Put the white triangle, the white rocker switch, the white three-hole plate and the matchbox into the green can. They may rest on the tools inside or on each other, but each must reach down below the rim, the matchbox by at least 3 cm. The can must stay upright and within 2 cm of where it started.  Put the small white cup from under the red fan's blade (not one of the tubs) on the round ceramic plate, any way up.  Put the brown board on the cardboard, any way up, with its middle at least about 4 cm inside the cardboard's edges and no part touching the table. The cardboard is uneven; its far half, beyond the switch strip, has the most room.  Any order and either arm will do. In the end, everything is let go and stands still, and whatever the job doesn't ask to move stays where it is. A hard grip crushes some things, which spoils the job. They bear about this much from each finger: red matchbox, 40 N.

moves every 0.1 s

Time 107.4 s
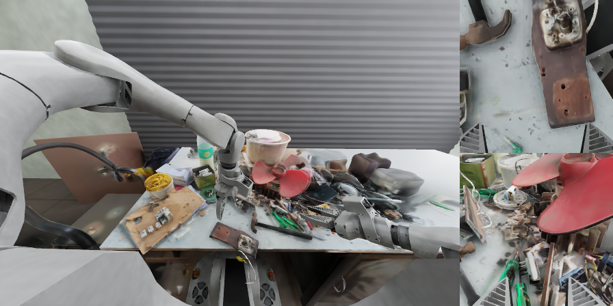C527 R582623348452553569582500557053e611568204 L499625349496600506445503417099e439488322 E500527

L512509471498493499500
L507506481498495499500
L506506485499496499507
L506505485499496499507
L505505485499497500505
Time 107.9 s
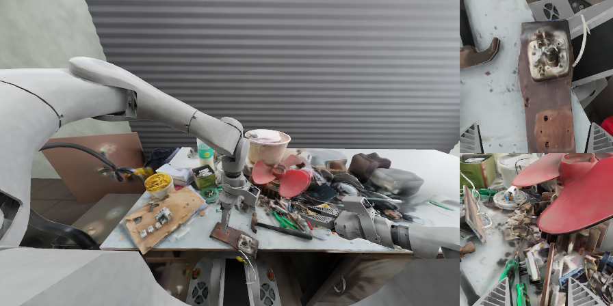C527 R582623348452553569582500557053e611568204 L503627339498600503452502412106e439493324 E500527

L504504489499497500500
L503504491
L502503493500498500500
L502502493499498500500
L502502494
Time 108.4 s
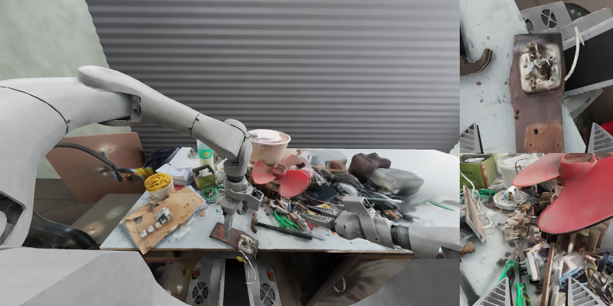C527 R582623348452553569582500557053e611568204 L505628335498600501455500411107e440495325 E500527

L502502495500498499500
L502502495e504495499
L499502496e506491498
L501499502
L501499503
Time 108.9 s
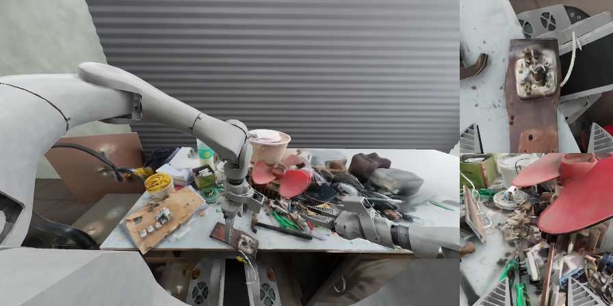C527 R582623348452553569582500557053e611568204 L506629333499600501456501410107e441494325 E500527

hold
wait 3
L500508500
L501516500
L501527498
L502535499499501500500
